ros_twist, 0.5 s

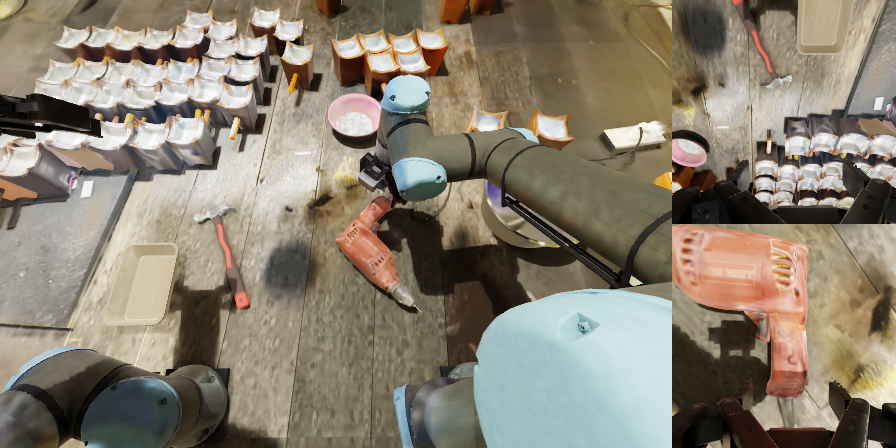R 462 -126 95, 0 0 -100, 67 74 0, 74. L 373 366 434, 50 -2 -87, -1 100 -2, 88. Camera 74 -7 759, 42 0 -91, -1 -100 0

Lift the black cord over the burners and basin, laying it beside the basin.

right_twist: {linear: {x: 0.217, y: -0.096, z: 0.073}, angular: {x: 0.01, y: -0.06, z: 0.23}}
right_gripper: {position: 0.074}
left_twist: {linear: {x: 0.000, y: 0.000, z: 0.000}, angular: {x: 0.00, y: 0.00, z: 0.00}}
left_gripper: {position: 0.088}
